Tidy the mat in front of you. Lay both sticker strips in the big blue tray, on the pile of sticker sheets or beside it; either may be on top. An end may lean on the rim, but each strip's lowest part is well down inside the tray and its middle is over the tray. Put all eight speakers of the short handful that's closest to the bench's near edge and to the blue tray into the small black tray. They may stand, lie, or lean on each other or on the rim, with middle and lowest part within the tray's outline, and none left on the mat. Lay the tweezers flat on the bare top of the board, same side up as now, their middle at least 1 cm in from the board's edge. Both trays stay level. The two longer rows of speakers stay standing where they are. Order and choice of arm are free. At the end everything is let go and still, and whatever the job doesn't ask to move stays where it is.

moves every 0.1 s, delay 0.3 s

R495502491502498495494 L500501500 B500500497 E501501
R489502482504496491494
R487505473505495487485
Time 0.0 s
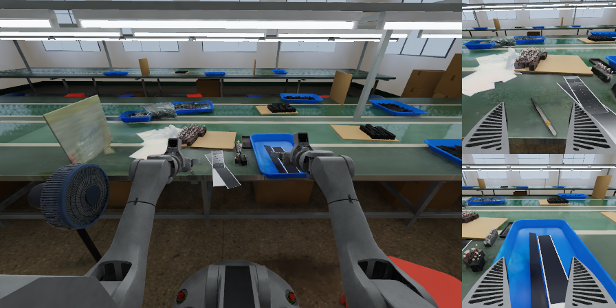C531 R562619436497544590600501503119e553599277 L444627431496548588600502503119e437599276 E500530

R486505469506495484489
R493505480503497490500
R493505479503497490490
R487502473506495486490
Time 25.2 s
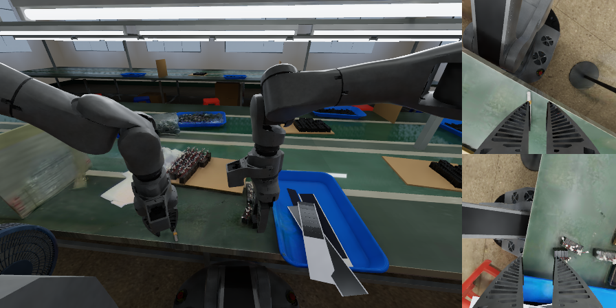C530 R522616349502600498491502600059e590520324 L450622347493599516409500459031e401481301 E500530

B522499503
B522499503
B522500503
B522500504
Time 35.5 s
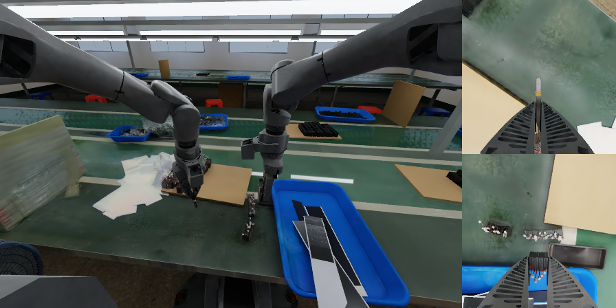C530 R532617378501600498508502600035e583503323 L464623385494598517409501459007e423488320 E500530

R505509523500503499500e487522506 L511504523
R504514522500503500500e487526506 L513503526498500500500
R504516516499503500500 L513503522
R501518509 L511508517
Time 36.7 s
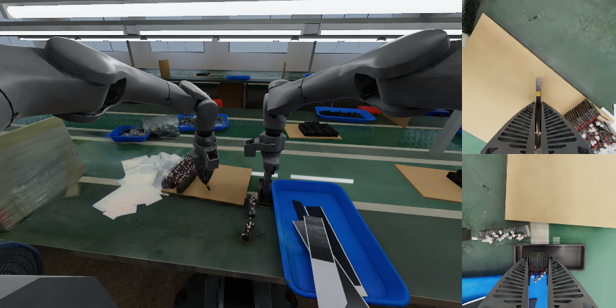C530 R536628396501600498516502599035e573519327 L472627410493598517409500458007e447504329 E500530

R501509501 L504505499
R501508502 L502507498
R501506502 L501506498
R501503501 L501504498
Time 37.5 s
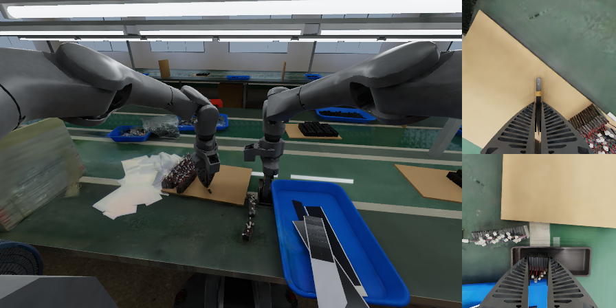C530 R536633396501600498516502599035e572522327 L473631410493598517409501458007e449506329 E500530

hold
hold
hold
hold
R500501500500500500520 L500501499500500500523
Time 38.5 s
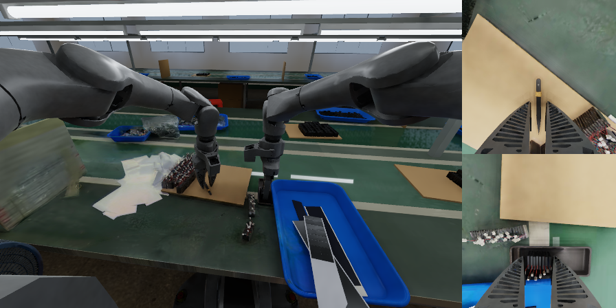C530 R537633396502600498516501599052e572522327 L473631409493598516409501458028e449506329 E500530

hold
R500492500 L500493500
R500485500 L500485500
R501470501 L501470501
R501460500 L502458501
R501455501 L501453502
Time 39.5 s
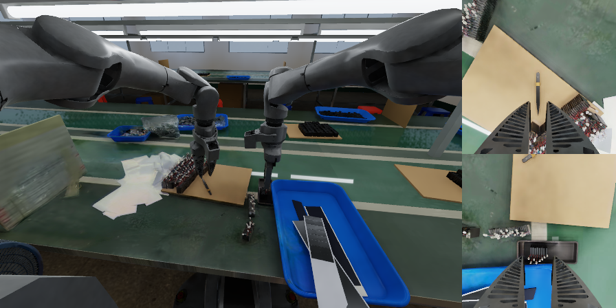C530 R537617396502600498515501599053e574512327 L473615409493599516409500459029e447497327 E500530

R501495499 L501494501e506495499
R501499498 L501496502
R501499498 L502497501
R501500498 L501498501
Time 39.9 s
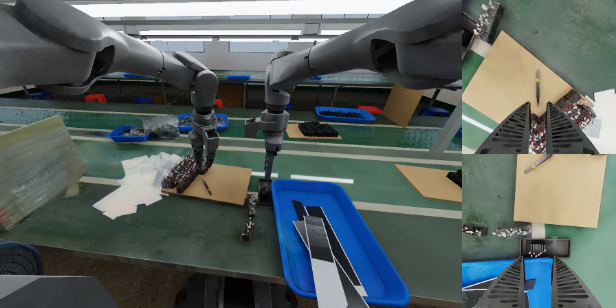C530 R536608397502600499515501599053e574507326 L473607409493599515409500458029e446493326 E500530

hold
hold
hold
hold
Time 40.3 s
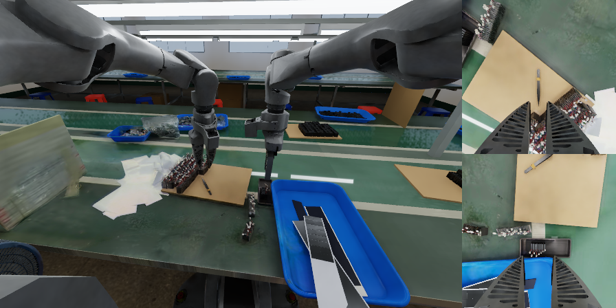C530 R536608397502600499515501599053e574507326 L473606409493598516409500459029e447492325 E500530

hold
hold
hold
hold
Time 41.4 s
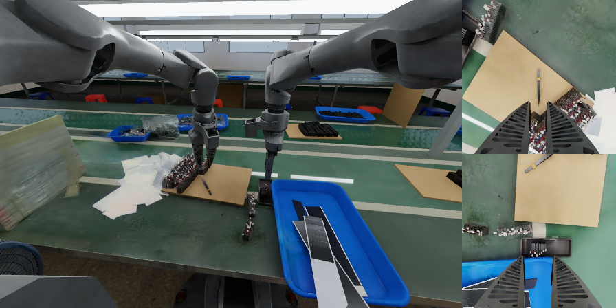C530 R537608396502600498516501599053e574507326 L473606409493598516409500458029e447492325 E500530

done
